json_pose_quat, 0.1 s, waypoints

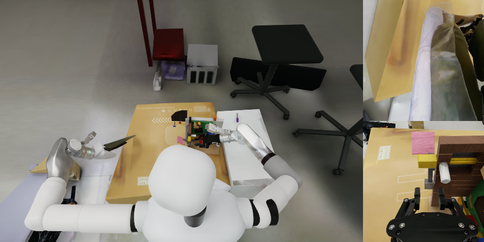R 457 -68 133, 10 91 -40, 99 -11 0, 29. L 384 417 113, 19 -48 -86, 19 -84 51, 70. Camera -160 33 1250, 56 -1 -83, -4 -100 -1
{"right": {"position": [0.457, -0.068, 0.133], "rotation": [0.368, -0.623, -0.558, -0.406], "gripper": 0.029}, "left": {"position": [0.384, 0.417, 0.113], "rotation": [0.259, 0.956, 0.120, 0.068], "gripper": 0.070}}

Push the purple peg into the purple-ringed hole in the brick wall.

{"right": {"position": [0.462, -0.104, 0.142], "rotation": [0.350, -0.647, -0.533, -0.420], "gripper": 0.030}, "left": {"position": [0.384, 0.418, 0.113], "rotation": [0.259, 0.956, 0.121, 0.068]}}
